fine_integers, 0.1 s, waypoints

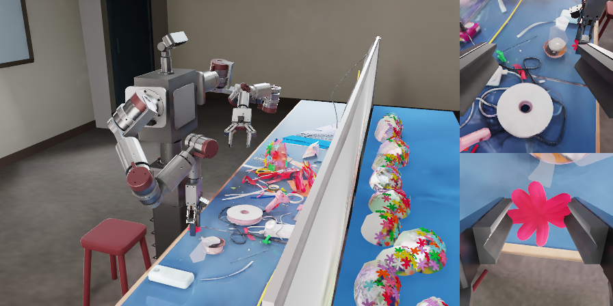R 236 -382 59, -1 0 -100, 13 -99 0, 42. L 306 -68 304, 21 -84 -50, -97 -24 -1, 62. Camera 842 -1681 888, -32 88 -34, 94 34 0
23634,-38232,5878,31339,2000,-127,4211,30582,-6836,30394,18016,-14235,10424,6221

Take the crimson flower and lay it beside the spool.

23564,-38287,3806,31392,2060,-229,2822,30635,-6767,29769,18324,-14044,10342,6410
